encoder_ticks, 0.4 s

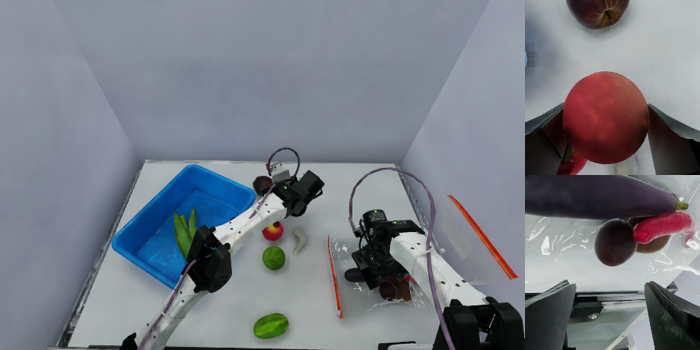R joints 5 80 54 -60 14 -16, 206 -339 95, 9 -24 -97, 34 -91 25, 66. L joints -48 148 144 -58 -45 -62, 466 -50 105, 74 24 -63, 40 -91 11, 72. Camera -81 -7 864, 66 2 -75, 2 -100 -1
2106,2954,2662,1364,2207,1863,66,1507,3731,3684,1385,1535,1341,72

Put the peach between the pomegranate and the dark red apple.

2104,2951,2668,1348,2219,1864,66,1539,3753,3602,1470,1514,1353,32
